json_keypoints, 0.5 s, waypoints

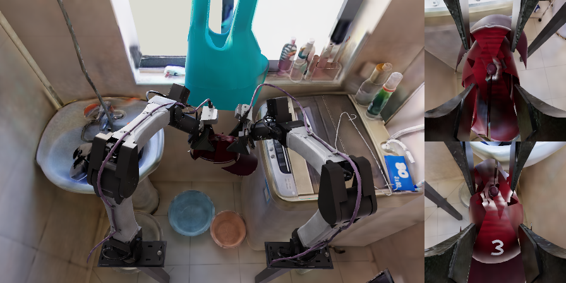R 333 -48 955, 12 93 -36, 99 -13 -1, 54. L 335 15 949, -10 -87 -48, -99 11 2, 49. Camera -160 24 1664, 57 -1 -82, 1 -100 1
{"right": {"points": [318.9, -158.6, 998.6, 296.0, -42.7, 955.8, 369.6, -52.3, 954.8]}, "left": {"points": [347.3, 119.6, 1006.6, 300.5, 18.5, 950.1, 369.3, 11.0, 948.9]}}

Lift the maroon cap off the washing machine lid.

{"right": {"points": [319.1, -158.6, 998.8, 316.1, -45.3, 955.8, 350.0, -49.7, 955.4]}, "left": {"points": [346.3, 121.1, 1006.1, 325.5, 17.9, 947.7, 345.4, 15.9, 947.5]}}
